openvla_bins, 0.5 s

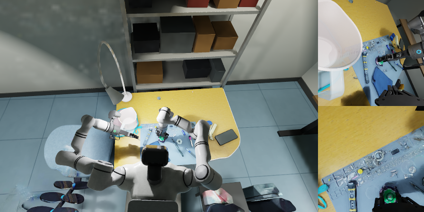R 21 220 1236, -3 53 85, 93 33 -18, 34. L -142 200 1116, 75 37 55, 61 -6 -79, 4. Camera 1195, 3 -53 -85

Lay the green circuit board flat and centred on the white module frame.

128 128 128 128 128 128 195 128 128 128 128 128 128 12
